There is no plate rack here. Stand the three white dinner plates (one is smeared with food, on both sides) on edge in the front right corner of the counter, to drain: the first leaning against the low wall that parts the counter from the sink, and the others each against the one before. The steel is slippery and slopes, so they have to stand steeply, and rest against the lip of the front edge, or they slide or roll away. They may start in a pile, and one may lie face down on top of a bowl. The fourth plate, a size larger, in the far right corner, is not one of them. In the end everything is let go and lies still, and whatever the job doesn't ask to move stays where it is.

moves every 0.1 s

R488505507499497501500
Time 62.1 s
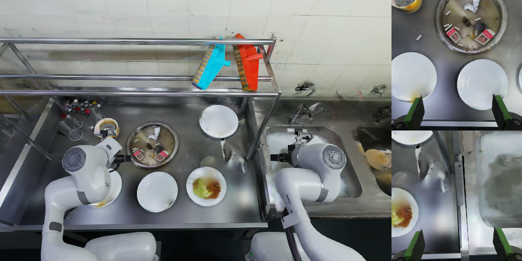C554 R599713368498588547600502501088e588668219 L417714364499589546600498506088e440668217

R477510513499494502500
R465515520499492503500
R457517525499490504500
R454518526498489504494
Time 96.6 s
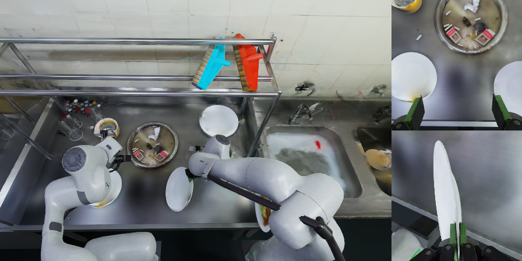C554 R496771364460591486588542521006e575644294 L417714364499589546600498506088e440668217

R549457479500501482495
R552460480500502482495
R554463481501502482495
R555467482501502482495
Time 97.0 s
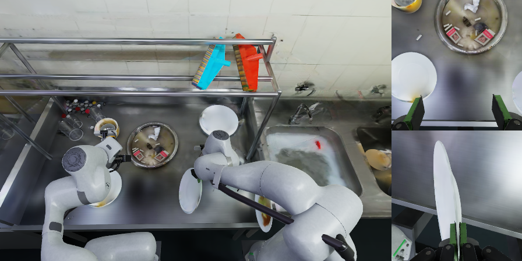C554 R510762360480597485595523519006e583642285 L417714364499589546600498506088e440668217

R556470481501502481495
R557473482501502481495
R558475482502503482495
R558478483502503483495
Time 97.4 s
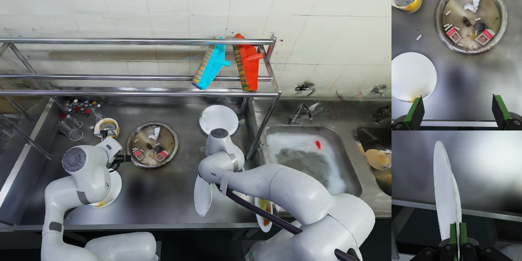C554 R523758356497598483598506517006e587642279 L417714364499589546600498506088e440668217

R559480483502503483495
R560483483502502484495
R561485483502502484495
R561487483502502486495
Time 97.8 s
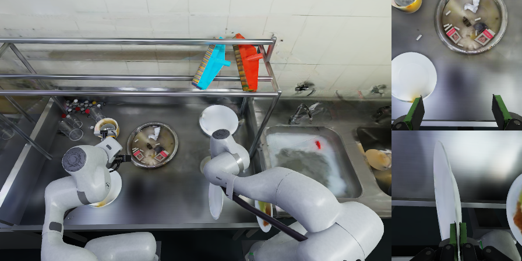C554 R537757353511598481599492515006e589642274 L417714364499589546600498506088e440668217

R561488483503503486495
R561489483503503487495
R561490482503503488495
R561492482503502489495
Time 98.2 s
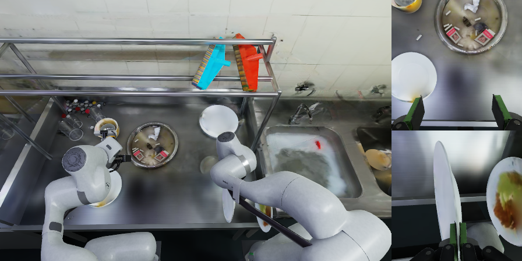C554 R551758350520596479598482513006e591642270 L417714364499589546600498506088e440668217

R561493482503502490495
R558494482503502491495
R553495483503502493495
R547494485504501494495
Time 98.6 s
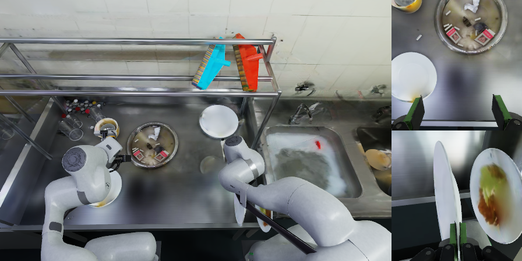C554 R562760347526594478597476510006e593643266 L417714364499589546600498506088e440668217

R536492488504500496495
R531491490504499496495
R528491492504499497495
R528492493503499497495
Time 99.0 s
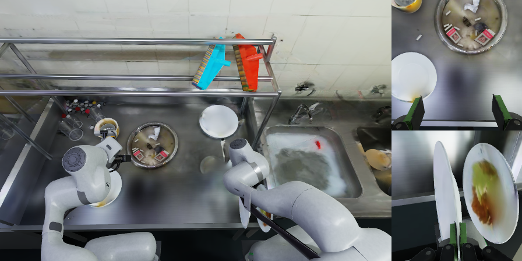C554 R569761344527594478596474508006e594644262 L417714364499589546600498506088e440668217

R528492494503499497495
R527492494503499497495
R526492495504498498495
R525491495504498498495
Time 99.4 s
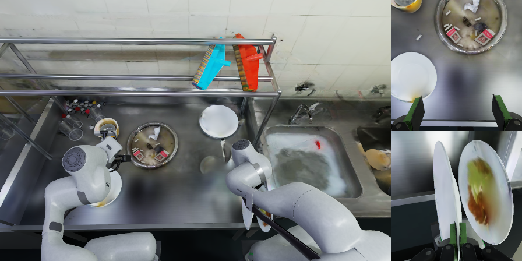C554 R572762343528593477596473507006e594644261 L417714364499589546600498506088e440668217

R524491495504498498495
R521491496504498498495
R518490497504497498495
R516490498504497498495
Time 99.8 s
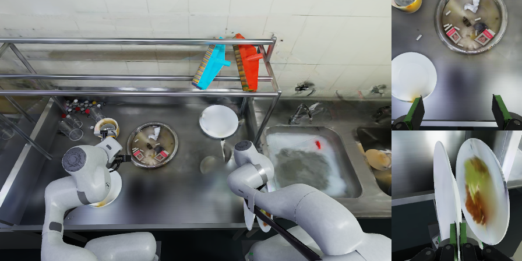C554 R574762342528593476596473507006e595644260 L417714364499589546600498506088e440668217

R515490499504497498495
R515490499504497498495
R515490499504497498495
R513490498504498499495
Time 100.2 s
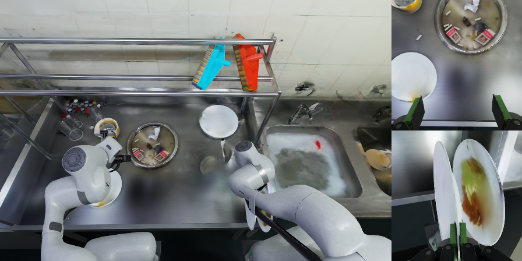C554 R576762343530593477595471508006e595644259 L417714364499589546600498506088e440668217

R509490499504499500495
R504491499503499500495
R501493500
R499495500
